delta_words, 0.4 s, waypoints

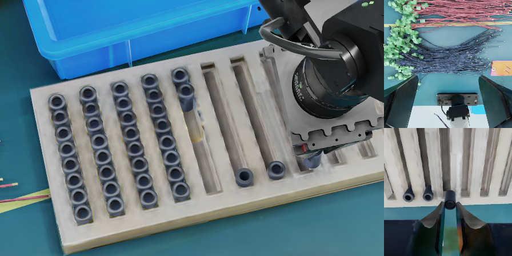R 119 754 408, -6 93 35, 98 -2 22, 16. L -414 504 213, -15 87 48, 95 0 31, 87. Camera 821, 1 87 49, 100 -1 0

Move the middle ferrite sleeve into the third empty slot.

R left 6 up 5 away 3 tipaway 2 ccw 2 tipleft 3 close 16 L right 0
